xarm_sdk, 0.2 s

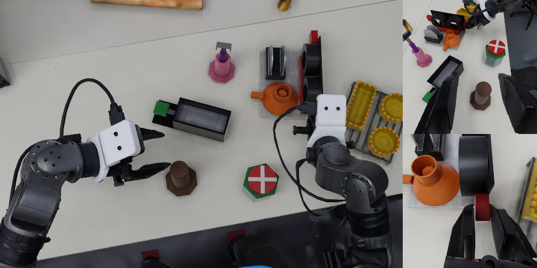R 316 -233 43, 70 -16 -70, -22 -98 1, 13. L 272 62 203, 8 -86 -51, -100 -8 -1, 44. Camera 77 36 958, 26 -5 -96, -20 -98 0
right.set_servo_cartesian([316.0, -233.5, 43.4, 179.3, -45.6, -12.3])
right.set_gripper_position(134)
left.set_servo_cartesian([271.7, 62.3, 203.5, -178.9, -59.3, -86.2])
left.set_gripper_position(455)

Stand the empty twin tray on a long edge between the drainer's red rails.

right.set_servo_cartesian([315.0, -234.2, 42.3, 179.3, -45.2, -12.4])
right.set_gripper_position(355)
